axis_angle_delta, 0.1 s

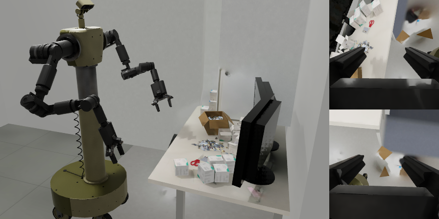R 514 -524 110, 35 0 -94, 0 -100 0, 78. L 612 31 206, 41 -50 -76, -90 -13 -41, 78. Base. Camera 1103 -1776 888, -25 91 -34, 96 26 0

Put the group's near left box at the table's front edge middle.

right position: 0.0 0.0 0.0
left position: 0.0 0.0 0.0; rotation: 0.37 0.84 -0.40 0.1
base: 1.0 -0.1 0.5
